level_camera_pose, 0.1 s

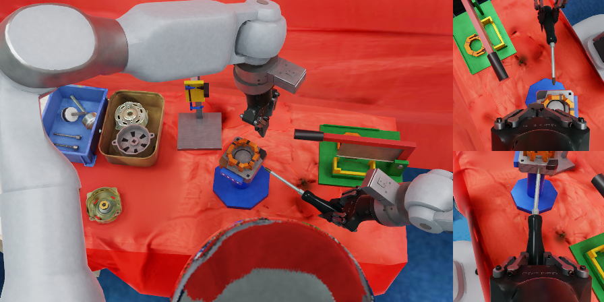R 209 1020 388, -46 84 28, 47 -3 88, 22. L 77 919 519, 12 99 -8, -54 0 -84, 0. Camera 1107, 0 89 46, 100 0 0
R552755347454584528547497588022 L519730380512599492446500416000

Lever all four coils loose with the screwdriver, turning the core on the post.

R555748345461589523546497589000
